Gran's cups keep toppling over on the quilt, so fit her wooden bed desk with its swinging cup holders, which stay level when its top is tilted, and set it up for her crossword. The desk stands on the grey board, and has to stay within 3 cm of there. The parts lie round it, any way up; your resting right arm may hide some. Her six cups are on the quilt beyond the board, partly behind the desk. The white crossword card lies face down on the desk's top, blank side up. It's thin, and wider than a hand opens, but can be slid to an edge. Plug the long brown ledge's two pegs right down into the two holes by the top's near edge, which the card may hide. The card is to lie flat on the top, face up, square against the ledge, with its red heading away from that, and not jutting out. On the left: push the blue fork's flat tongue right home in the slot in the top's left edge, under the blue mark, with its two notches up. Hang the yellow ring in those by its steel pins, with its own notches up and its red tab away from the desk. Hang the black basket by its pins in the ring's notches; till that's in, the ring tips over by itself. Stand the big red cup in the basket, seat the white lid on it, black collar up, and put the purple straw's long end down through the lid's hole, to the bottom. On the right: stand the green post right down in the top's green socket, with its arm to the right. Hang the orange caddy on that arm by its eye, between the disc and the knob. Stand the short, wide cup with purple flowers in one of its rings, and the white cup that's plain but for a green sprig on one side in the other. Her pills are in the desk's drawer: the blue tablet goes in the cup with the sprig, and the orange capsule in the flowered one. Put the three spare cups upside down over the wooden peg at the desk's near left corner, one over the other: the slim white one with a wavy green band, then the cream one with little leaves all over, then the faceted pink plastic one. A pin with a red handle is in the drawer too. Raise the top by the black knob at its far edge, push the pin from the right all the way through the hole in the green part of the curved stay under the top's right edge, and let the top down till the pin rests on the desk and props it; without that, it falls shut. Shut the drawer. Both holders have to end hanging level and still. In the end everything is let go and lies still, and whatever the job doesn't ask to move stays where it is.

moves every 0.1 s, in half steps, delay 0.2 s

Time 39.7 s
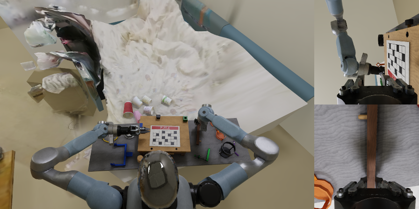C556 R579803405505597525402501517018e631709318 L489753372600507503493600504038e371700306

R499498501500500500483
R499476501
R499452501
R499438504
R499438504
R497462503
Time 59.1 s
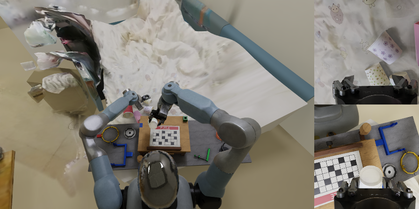C556 R492737369469594488409475534049e576639317 L478801463525584547422547458085e417705352

R448536405450518501500 L494530527494484497500
R448546405450518501500 L498510511499494499500e510524504
R454556410452516503500e501556571 L496500504e496514499
R454560416453514504500e509568577
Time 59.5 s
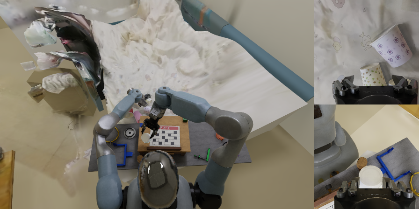C556 R481743349462584460416488554049e575646327 L478808469521586546428546447085e427713356

R462552431459512506500
R470546446468508506500
R484526473485504502500
R498512487
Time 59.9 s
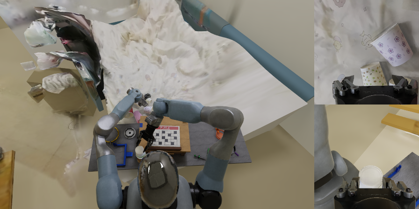C556 R472753336454568443422501563049e575655338 L478809469521586546429546447085e427714356

Re506506503
Re506506503
hold
hold
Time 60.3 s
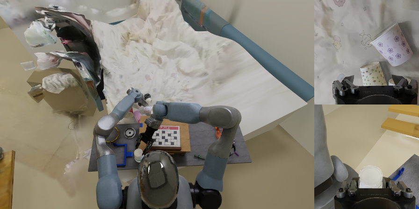C556 R472754334454567441422502563049e575658341 L478809469521586546429546447085e427714356

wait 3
R500512497500500497500
R501526496
R501534496
R503534497
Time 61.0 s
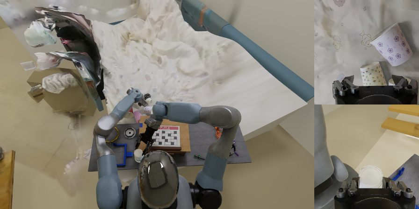C556 R472756334455568442422503563049e575659342 L478809469521586546429546447085e427715356

R500544497e507536525
R500552497e510544531
R498536496
R499528499
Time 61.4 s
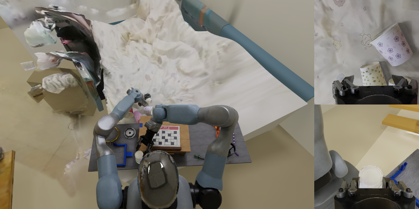C556 R472765334456568442422503563049e574663345 L478809469521586546429546447085e427715356

R499528501
R500528500e507528517
R500522500e511528515
R499514501
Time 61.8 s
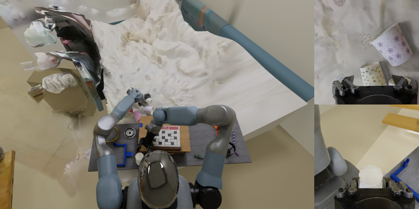C556 R472771333456568441422503562049e575669348 L478809469521586546429546447085e427715356

R499514501
R499514501
R499516501
R499516501e509524511
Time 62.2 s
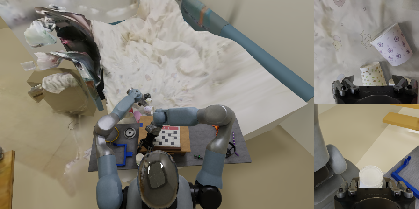C556 R472774333455568441422503563049e576672350 L478809469521586546429546447085e427715356

R500510503e513524509
hold
hold
hold
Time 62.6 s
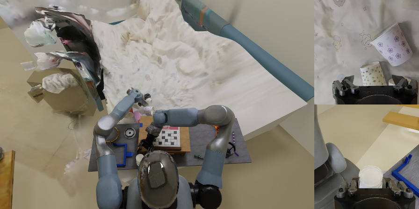C556 R472775333455567441422503562049e577675351 L478809469521586546429546447085e427715356

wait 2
R499502501501500499521
R499502501501500499520
R500500500500500500516
R500498500500500500505
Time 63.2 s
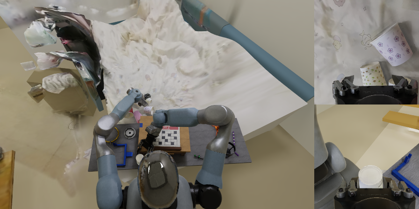C556 R472776334456568441422503563064e577675351 L478809469521586546429546447085e427715356

hold
hold
hold
hold
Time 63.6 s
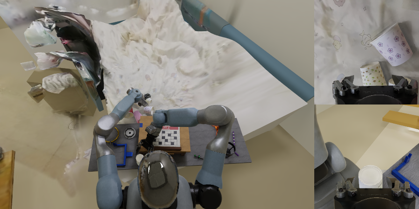C556 R472776334456568442422503563069e577674351 L478809469521586546429546447085e428716356

R509482514 L508518509
R520468526 L515536519
R523460537 L520546520
R522460536 L511542521
R511474523 L500530518
R502490510 L498520511
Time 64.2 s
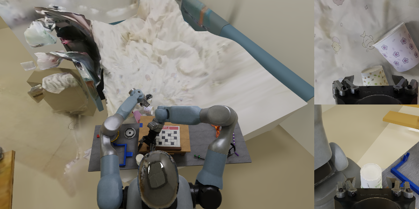C556 R477769339456568441422504563069e580673349 L482816472522586546429546447085e434721358

Re507508501 L496510507501498501494
Re507508501 L500504503501500501494
L503502500500500500488
L503500500500502500488
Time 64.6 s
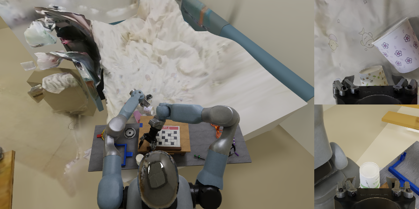C556 R477768341456568442422503563069e581673349 L481819474521586547429546446081e438724358

L501500499500502500488
L501500499500500500488
L501500499500500500488
L501500499500500500488
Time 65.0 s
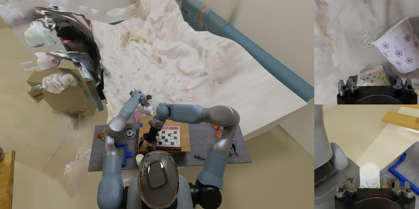C556 R477768340456568442422503563069e582673349 L481819474521586546429546447064e439724358

L500500500500500500488
L500500500500500500488
L500500500500500500488
L500500500500500500494
